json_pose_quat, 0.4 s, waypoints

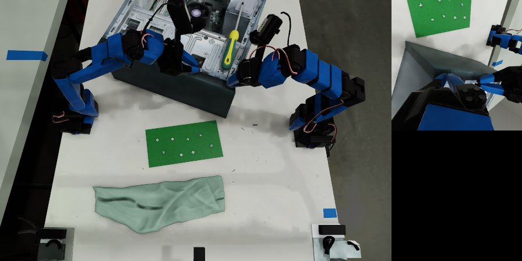R 35 -66 183, 8 64 -76, -15 76 63, 0. L 78 8 192, 19 -75 -63, -98 -15 -13, 4. Camera -266 5 678, 34 -2 -94, 5 -100 4
{"right": {"position": [0.035, -0.066, 0.183], "rotation": [0.065, -0.059, 0.936, 0.340], "gripper": 0.000}, "left": {"position": [0.078, 0.008, 0.192], "rotation": [0.236, 0.665, -0.609, 0.361], "gripper": 0.004}}

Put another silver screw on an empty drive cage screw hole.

{"right": {"position": [0.037, -0.066, 0.174]}, "left": {"position": [0.121, -0.002, 0.185], "rotation": [0.222, 0.709, -0.562, 0.362], "gripper": 0.000}}
